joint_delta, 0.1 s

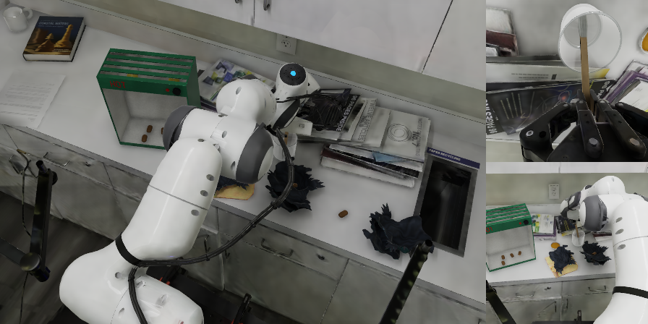R joints 2 62 2 -74 13 160 -27, 824 60 120, 38 12 -92, -30 95 0, 12. Camera -135 -285 1227, 52 28 -80, 47 -88 0

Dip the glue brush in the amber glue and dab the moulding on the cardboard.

R502470497494499480505488
